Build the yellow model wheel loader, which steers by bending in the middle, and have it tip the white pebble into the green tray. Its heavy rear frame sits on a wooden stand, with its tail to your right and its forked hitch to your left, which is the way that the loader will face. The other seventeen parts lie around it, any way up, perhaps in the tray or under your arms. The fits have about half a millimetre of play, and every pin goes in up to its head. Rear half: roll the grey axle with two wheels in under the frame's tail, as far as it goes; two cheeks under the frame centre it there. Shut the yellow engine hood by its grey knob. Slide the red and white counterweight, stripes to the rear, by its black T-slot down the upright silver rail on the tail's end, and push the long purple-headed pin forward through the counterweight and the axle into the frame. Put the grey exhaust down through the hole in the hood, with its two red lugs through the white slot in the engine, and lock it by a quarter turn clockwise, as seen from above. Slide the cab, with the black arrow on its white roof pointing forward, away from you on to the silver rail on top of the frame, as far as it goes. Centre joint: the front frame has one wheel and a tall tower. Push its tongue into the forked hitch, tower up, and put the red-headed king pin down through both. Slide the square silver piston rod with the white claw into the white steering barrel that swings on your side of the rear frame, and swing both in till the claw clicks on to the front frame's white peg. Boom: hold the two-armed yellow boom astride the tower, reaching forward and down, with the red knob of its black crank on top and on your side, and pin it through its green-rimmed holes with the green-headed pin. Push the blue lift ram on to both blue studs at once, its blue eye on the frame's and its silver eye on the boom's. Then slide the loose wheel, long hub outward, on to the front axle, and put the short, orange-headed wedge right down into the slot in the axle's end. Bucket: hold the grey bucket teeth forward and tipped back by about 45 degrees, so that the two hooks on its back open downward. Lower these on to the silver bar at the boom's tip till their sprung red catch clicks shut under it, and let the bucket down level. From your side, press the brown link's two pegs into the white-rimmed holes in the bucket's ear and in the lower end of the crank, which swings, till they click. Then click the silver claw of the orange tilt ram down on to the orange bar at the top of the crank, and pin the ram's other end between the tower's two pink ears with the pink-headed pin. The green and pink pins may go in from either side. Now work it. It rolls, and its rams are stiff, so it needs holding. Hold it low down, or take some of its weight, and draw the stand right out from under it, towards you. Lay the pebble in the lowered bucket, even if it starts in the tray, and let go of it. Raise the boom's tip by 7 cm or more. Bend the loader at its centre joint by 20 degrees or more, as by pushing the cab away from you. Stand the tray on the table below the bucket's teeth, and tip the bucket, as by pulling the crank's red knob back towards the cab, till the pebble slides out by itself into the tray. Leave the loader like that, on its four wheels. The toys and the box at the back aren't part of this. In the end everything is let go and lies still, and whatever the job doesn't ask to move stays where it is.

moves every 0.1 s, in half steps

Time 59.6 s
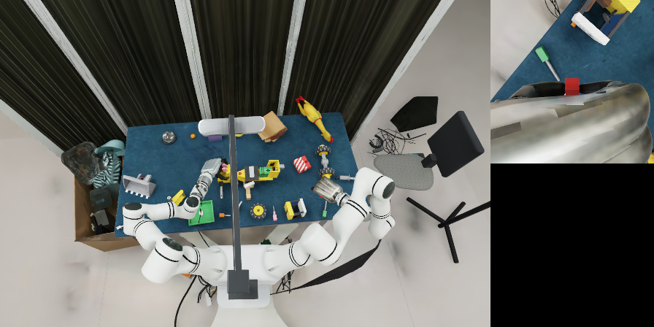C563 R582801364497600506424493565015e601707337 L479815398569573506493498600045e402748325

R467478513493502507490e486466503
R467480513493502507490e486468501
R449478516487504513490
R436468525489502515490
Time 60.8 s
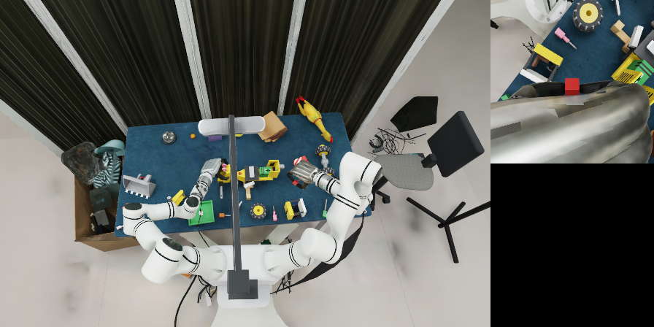C563 R552788373470594482431491572015e585690341 L479815398569573506493498600045e402748325

R463486515493500507490
R461486515493502509490
R446484522489504513490
R432480526489502515490
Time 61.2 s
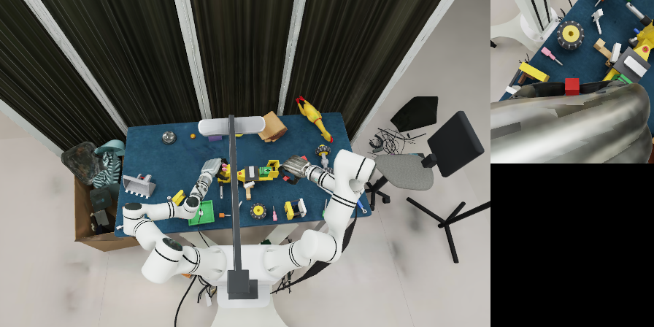C563 R542785377461589476434491574015e581688342 L479815398569573506493498600045e402748325

R461490515493502509490
R460492517493502509490e492498501
R444490521487504515490
R432486526487502517490
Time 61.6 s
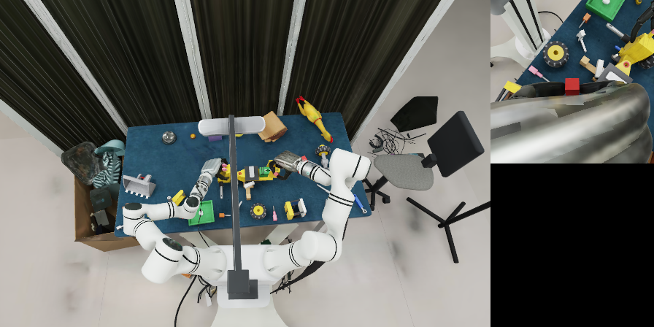C563 R531783381451582469437491577015e577688343 L479815398569573506493498600045e402748325

R460492517491500507490
R460494517491502507490
R446494524487504515490
R431492528487502517490
